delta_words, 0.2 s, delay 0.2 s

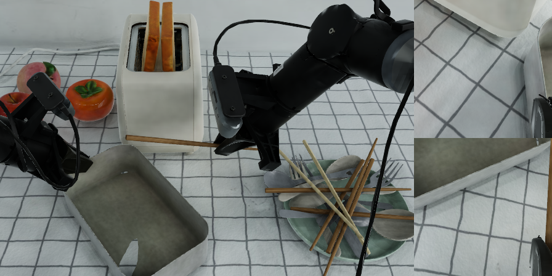R 33 421 435, -54 83 13, -19 -27 95, 4. L -173 464 439, 53 74 41, 62 0 -79, 2. Camera 520, 2 68 73, 100 -2 0

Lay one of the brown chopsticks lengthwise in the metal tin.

R up 25 near 40 tipnear 8 cw 38 tipleft 5 close 4 L right 0 tipaway 0 close 2
